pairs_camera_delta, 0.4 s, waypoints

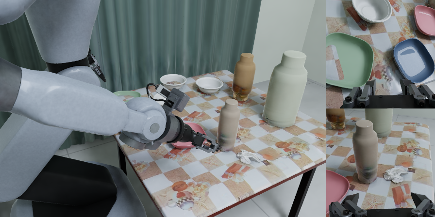R 132 95 786, 61 25 75, 66 36 -66, 90. L -249 -122 1131, 54 83 16, 15 9 -99, 42. Camera 620, 0 -86 -51

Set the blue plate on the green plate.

L: position x=+50 y=+88 z=-28 rotation rx=-6.9 ry=-23.7 rz=-0.4 grip=-2
